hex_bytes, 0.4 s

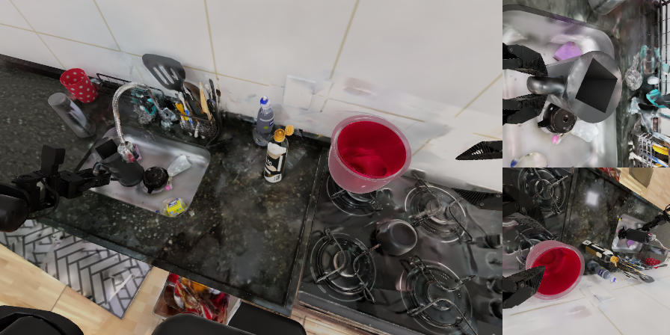R 396 448 219, -56 73 39, 27 -28 92, 59. L -505 806 393, 30 74 60, 91 -4 -40, 24. Camera 815, 0 89 46, 100 0 0

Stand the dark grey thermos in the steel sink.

8008008008008008005D27F87F97FD8168087EA53F
